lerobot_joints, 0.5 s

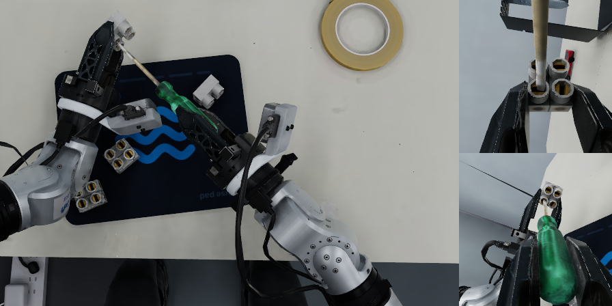R joints -9 -20 26 -28 83 16 -15, 274 24 120, 73 68 -9, 25 -38 -89, 23. L joints -62 61 -94 -8 -7 28 54, 375 118 100, 94 -33 5, 1 -11 -99, 32. Camera 143 4 728, 14 -4 -99, -1 -100 4
{"right_j1.pos": -8.8, "right_j2.pos": -19.6, "right_j3.pos": 25.9, "right_j4.pos": -28.3, "right_j5.pos": 82.6, "right_j6.pos": 15.7, "right_j7.pos": -15.0, "right_grip.pos": 29, "left_j1.pos": -62.2, "left_j2.pos": 61.0, "left_j3.pos": -93.8, "left_j4.pos": -8.0, "left_j5.pos": -6.9, "left_j6.pos": 28.1, "left_j7.pos": 54.4, "left_grip.pos": 40}

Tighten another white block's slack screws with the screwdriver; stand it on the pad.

{"right_j1.pos": -7.7, "right_j2.pos": -23.7, "right_j3.pos": 29.8, "right_j4.pos": -27.7, "right_j5.pos": 65.4, "right_j6.pos": 13.4, "right_j7.pos": -7.7, "right_grip.pos": 0, "left_j1.pos": -62.4, "left_j2.pos": 61.5, "left_j3.pos": -94.1, "left_j4.pos": -7.7, "left_j5.pos": -6.8, "left_j6.pos": 29.0, "left_j7.pos": 54.1, "left_grip.pos": 0}
